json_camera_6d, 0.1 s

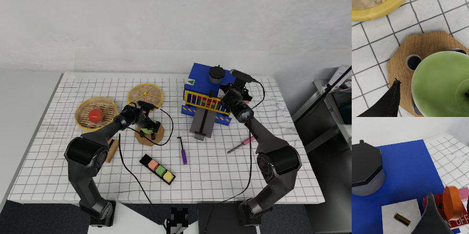R 284 -126 871, 39 -28 88, 87 43 -24, 39. L -144 42 958, 10 25 96, 93 32 -18, 100. Camera 910, 2 -55 -84
{"right": {"position": [0.284, -0.126, 0.871], "rotation": [0.309, -0.858, -0.409, 0.869, 0.430, -0.245], "gripper": 0.039}, "left": {"position": [-0.144, 0.042, 0.958], "rotation": [0.350, -0.914, 0.205, 0.931, 0.316, -0.182], "gripper": 0.100}}

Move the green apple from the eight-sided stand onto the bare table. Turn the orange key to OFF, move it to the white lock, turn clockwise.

{"right": {"position": [0.284, -0.125, 0.875], "rotation": [0.311, -0.860, -0.405, 0.869, 0.430, -0.246], "gripper": 0.038}, "left": {"position": [-0.145, 0.044, 0.961], "rotation": [0.347, -0.916, 0.203, 0.933, 0.315, -0.176], "gripper": 0.100}}
